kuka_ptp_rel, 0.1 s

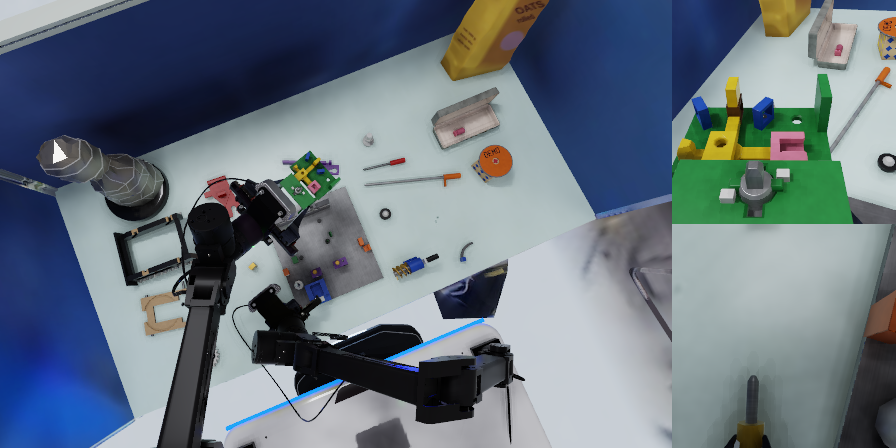R joints 63 124 87 -30 22 43, 284 103 14, 49 14 -86, 26 -96 -1, 10. L joints -22 115 99 -16 39 28, 470 -20 226, 34 -84 -41, -94 -33 -10, 68. Camera 284 -35 968, 14 -6 -99, -37 -93 0

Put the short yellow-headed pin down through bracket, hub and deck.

R: PTP_REL {A1 -0.06, A2 -0.67, A3 0.94, A4 -1.71, A5 -0.11, A6 0.05}
R: GRIP(0.0)
L: GRIP(26.6)
